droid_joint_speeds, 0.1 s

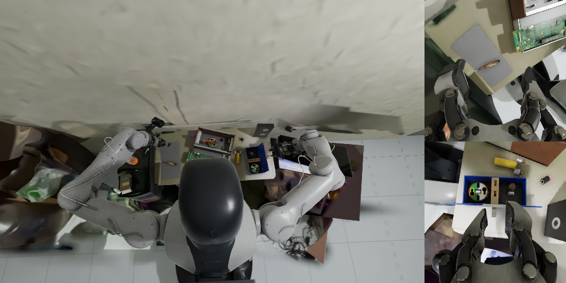R joints 23 -36 -76 -61 -77 -35 -74, 355 -378 112, -10 76 -64, 99 16 5, 26. L joints -14 -21 17 -103 -12 -2 -55, 433 260 206, 21 -36 -91, -51 -83 21, 77. Camera 70 -22 1280, 31 0 -95, -5 -100 -2

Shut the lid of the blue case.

[-0.20, -0.01, 0.04, 0.14, 0.11, -0.04, -0.05, 0.78, 0.00, 0.00, 0.00, 0.00, 0.00, 0.00, 0.00, 0.36]
